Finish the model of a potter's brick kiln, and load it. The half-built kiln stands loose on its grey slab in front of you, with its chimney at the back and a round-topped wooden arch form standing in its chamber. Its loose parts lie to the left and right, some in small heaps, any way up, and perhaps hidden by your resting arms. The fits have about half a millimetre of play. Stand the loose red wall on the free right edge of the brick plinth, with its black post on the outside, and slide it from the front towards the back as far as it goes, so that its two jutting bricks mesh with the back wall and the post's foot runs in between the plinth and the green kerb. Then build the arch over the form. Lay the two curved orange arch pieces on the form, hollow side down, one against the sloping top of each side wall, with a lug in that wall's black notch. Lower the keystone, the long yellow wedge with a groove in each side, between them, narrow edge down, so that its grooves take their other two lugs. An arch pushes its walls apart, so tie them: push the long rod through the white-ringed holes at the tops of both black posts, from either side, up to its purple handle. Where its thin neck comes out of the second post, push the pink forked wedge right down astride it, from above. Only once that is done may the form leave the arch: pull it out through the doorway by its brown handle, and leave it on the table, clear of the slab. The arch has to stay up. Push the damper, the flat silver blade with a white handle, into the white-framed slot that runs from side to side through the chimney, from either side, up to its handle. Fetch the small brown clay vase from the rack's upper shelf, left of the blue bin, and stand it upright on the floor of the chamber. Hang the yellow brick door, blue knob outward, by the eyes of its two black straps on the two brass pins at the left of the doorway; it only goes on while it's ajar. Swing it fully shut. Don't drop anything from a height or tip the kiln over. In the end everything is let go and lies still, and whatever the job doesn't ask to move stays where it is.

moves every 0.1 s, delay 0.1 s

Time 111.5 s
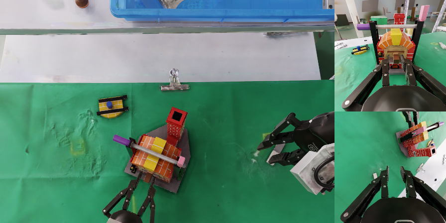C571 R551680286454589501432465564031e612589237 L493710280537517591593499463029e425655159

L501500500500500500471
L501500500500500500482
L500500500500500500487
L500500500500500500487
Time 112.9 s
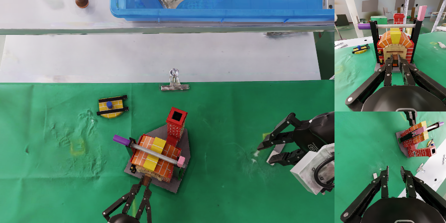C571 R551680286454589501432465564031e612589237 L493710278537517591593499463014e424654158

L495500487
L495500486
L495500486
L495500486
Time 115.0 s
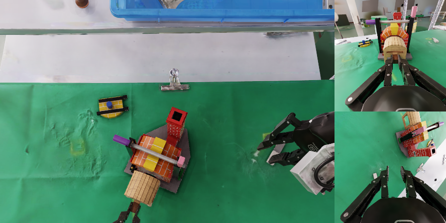C571 R551680286454589501432465564031e612589237 L487710263537517591593499463014e420650153

hold
L498499494
L495498488
L475501485499499500490
L456504486498498500490
L441507501499496501490
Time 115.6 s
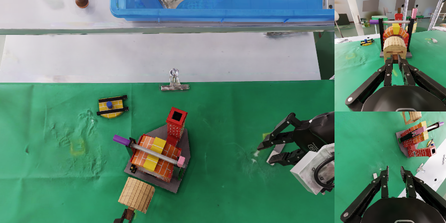C571 R551680286454589501432465564031e612589237 L479710258536518592593497464014e416647152

L435508515499494501490
L438505534501493501490
L445504544502494501490
L452504549502495502490
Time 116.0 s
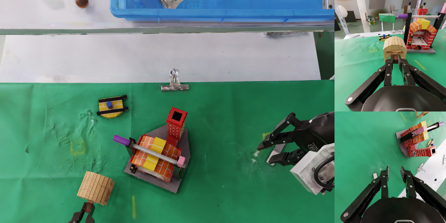C571 R551680286454589501432465564031e612589237 L456713269528518594596496472014e410646158

L455506549502497503490
L472510531
L487514514e510511512
L501514502
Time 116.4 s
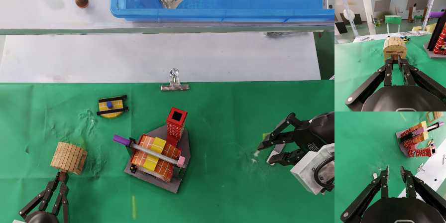C571 R551680286454589501432465564031e612589237 L444716281525517595597499475014e409649166

L500508503
L498502503
hold
hold
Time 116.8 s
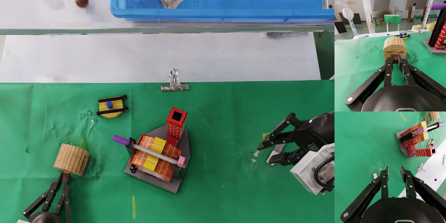C571 R551680286454589501432465564031e612589237 L444719282525517595597499474014e413652168

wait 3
L500499500500499500519
L500500500500499500519
L499501500499500500516
L498501500499500500505
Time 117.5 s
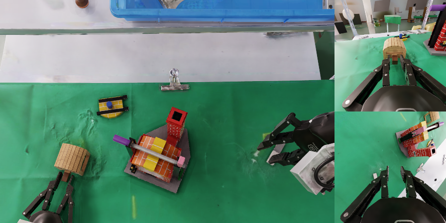C571 R551680286454589501432465564031e612589237 L444719282525517595597499474029e413652168

hold
hold
hold
hold
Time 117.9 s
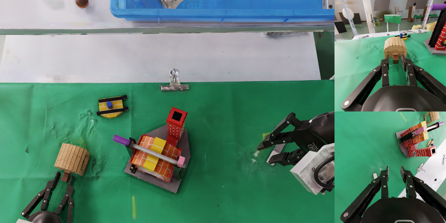C571 R551680286454589501432465564031e612589237 L444719282525517595597499474031e412651168

hold
hold
hold
R505511502500500493511 L498495495
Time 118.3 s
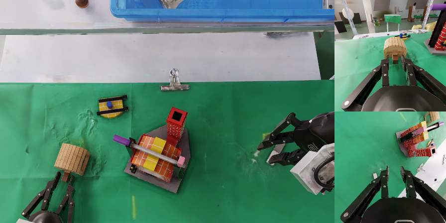C571 R551680286454589501432465564031e611588238 L444719282525517595597499474031e411650167

R510522503500500486511 L497490490
R514536505501498478507 L496483485500503502500
R518546508502496473500 L496477482500505503500
R519551509505493472500 L499476490501515510500
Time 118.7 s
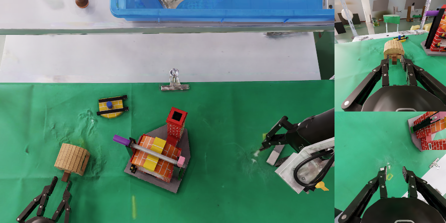C571 R559694287482598501426486565041e604588243 L443712276528518594596501471031e404644166

R518553509507491472500e459507526 L505479499502524515500
R515545505506491478500e465510520 L505479506503528518500
R508534505505491485500 L508481506502528518500
R504518504503495493500 L507483505502527519500
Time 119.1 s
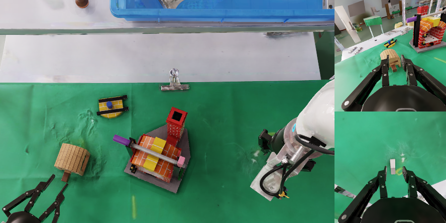C571 R566712291513599509419505558041e592590251 L446704277555525580577522440031e389629175

R500507499500498498500 L506482505502526519500
L506484505502525518500
L505484505503525518500
L505485504503525519500
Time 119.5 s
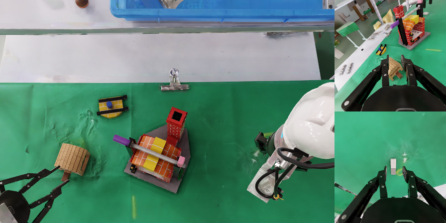C571 R566714291514599509418507556041e590592252 L449697279573538557544539419031e381614189

L504484505503525520500
L504484505503524520500
L505484505503524519500
L505485504503524519500
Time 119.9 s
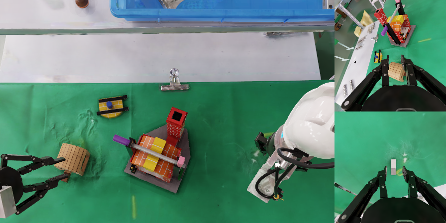C571 R566714291514599509418507556041e590592252 L451691281575555536508547412031e380606200

L506485505503524519500
L505486505502523520500
L505485505502522520500
L505484505503522520500
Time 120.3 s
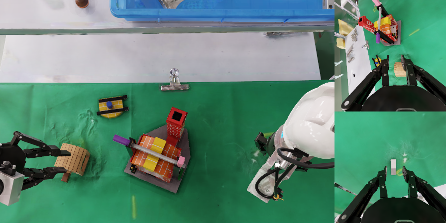C571 R566714291514599509418507556041e590592252 L453685283566573515468546417031e384599217

L505485504503522520500
L504488504502518517500
L503490503502513513500
L499496501501506508500
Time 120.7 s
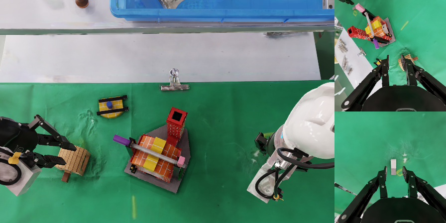C571 R566714291514599509418507556041e590592252 L456679285547588502435536433031e393590233

L499499500500502503500e504491505
L497502499
hold
hold
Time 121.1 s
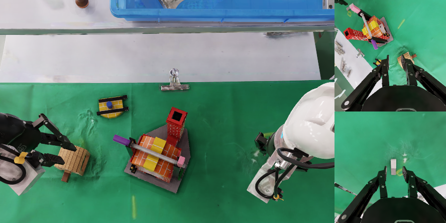C571 R566714291514599509418507556041e590592252 L455679285545589501433534434031e395587236

hold
R501510501
R502518502
R503519501
R503516500501499499500
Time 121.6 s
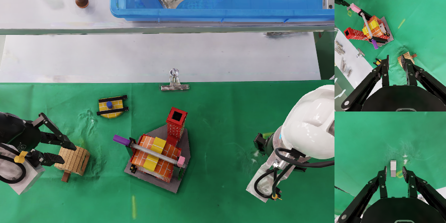C571 R566719291514599509418507557041e589595252 L455679285545589501433534434031e395587236

R502513501
R501511501
R501508502
R502508502
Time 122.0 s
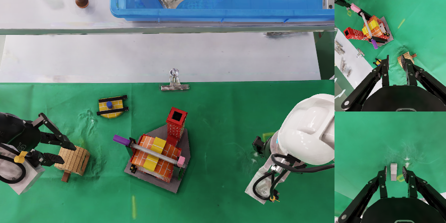C571 R567723291515598510418507556041e589598252 L455679285545589501433534434031e395587236

R502508501
R502508501
R502507501
R501504502
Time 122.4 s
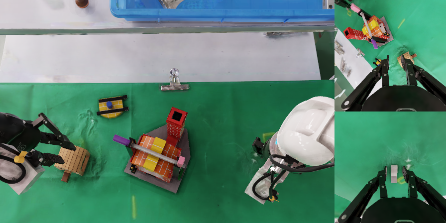C571 R567726291515598510418507556041e588600252 L455679285545589501433534434031e395587236

R501502501
hold
hold
hold
R501500501500500500466
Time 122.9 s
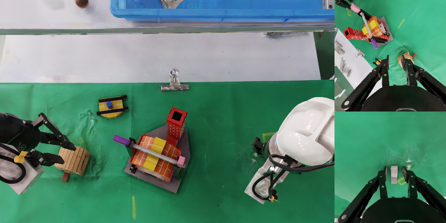C571 R568726292515598510417507556041e588600252 L455679285545589501433534434031e395587236

R500500501500500500466
R500500500500500500476
R500500500500500500491
R500500500500500500491
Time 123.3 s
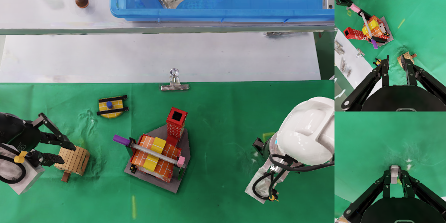C571 R568726292515598510417507556018e588600252 L455679285545589501433534434031e395587236

R500500500500500500491
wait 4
R500494500
R500487500
R492479502498488501490
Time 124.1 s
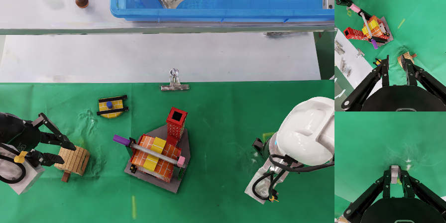C571 R567724291515598510417507556017e588599252 L455679285545589501433534434031e395587236

R483475505497476501490
R474479507497467502490
R469485507497460502490
R466489508497458502490
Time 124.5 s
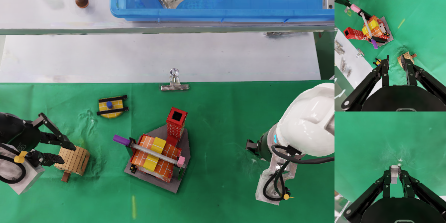C571 R560717292510599510402508518017e588594253 L455679285545589501433534434031e395587236

R465489509498458502490
R465489508500459503490e494501502
R465489507501458503490e496503501
R468491506502458502490
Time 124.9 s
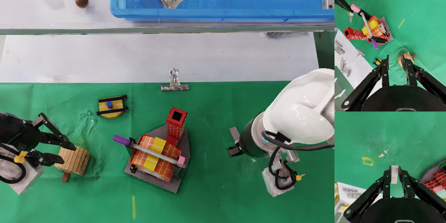C571 R545712296498599511415505447017e585593254 L455679285545589501433534434031e395587236

R468492505502459502490
R465493507503461503490
R463493509505464503490
R472499507503480502490
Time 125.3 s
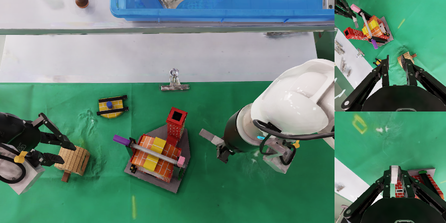C571 R534710299490599512453506412017e582594255 L455679285545589501433534434031e395587236

R482504504500495501490
R492504501
R495501499
hold
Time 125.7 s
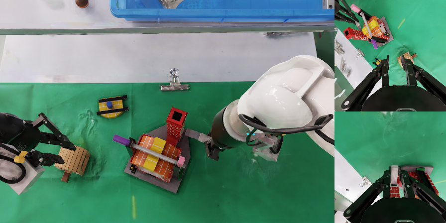C571 R528711300488598512463507407017e578595256 L455679285545589501433534434031e395587236

hold
hold
hold
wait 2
R500500500500500501509
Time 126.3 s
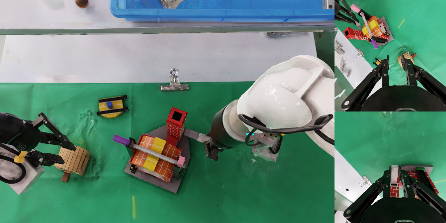C571 R528711300487598512463507407017e579595256 L455679285545589501433534434031e395587236

R499501500500501503500
R499501500
R499500500
R497499501
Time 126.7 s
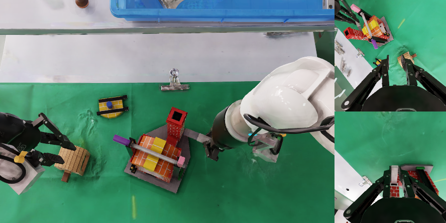C571 R527711300485598512462506408018e580596256 L455679285545589501433534434031e395587236

R497499502
R496500502
R496500501
R495500501
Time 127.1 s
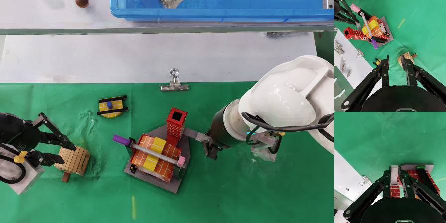C571 R527711301485598512462506408018e579596256 L455679285545589501433534434031e395587236

R494500502
R494499502
R494499502
R496499501
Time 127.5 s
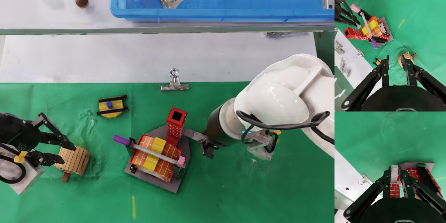C571 R525711302485598512462506408018e577596256 L455679285545589501433534434031e395587236

R497500500
R499500500
hold
R496500501497500500500
R494500502494500500500
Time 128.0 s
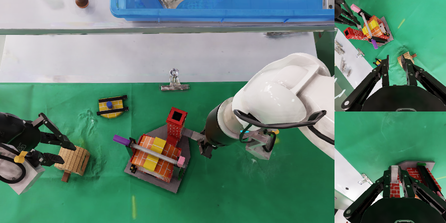C571 R524711302485598511463504407018e575596257 L455679285545589501433534434031e395587236

R490499503496500500500
R488499503
R492499502
R494500502
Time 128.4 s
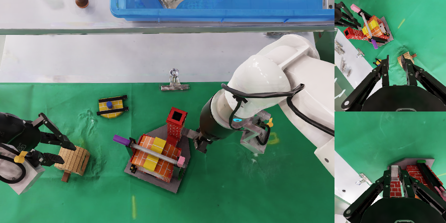C571 R521711303485599507462501407018e569596258 L455679285545589501433534434031e395587236

R493500503
R493500502
R494499502
R493500502
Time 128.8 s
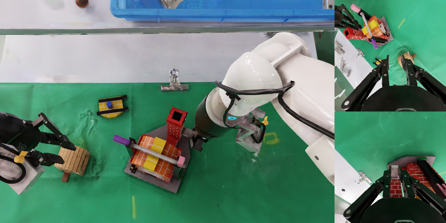C571 R519711304485599508462501407018e566597258 L455679285545589501433534434031e395587236

R494500502
R497500501
R498500501
R498500501
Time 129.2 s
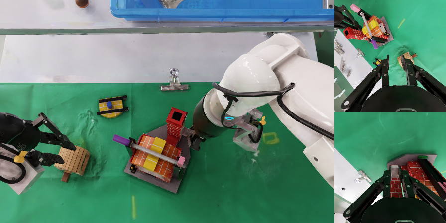C571 R518711304485598508462502407018e566597258 L455679285545589501433534434031e395587236

R498500501
R498500501
R498500501
R498500501
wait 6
R496500501501500500500
R494500502
R495500502
R497500501
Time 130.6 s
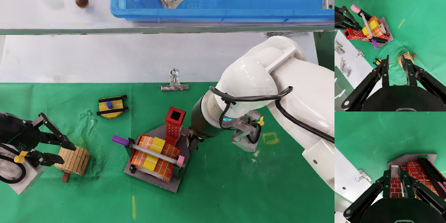C571 R517711305485598509462503407018e566598258 L455679285545589501433534434031e395587236

R497500501
R498500501
R498500500
hold
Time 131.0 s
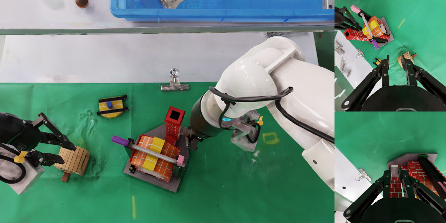C571 R517711305485598510462503407018e566598258 L455679285545589501433534434031e395587236

hold
hold
R499500500500500500517
R499500500500500500517
R504501499500500499512
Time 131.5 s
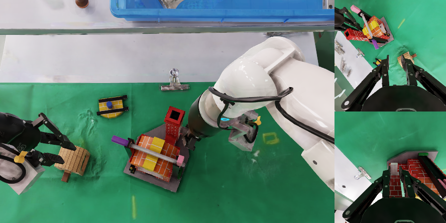C571 R515711305483598510462503407027e566598258 L455679285545589501433534434031e395587236

R507501499
R507501500
R506501501
R503500501
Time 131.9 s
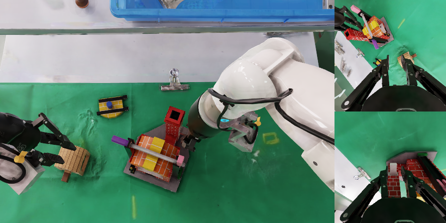C571 R516711305484598510462503407033e566598258 L455679285545589501433534434031e395587236

hold
hold
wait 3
R501493500 L500494508501495496505
R503486499 L500488516503489491505
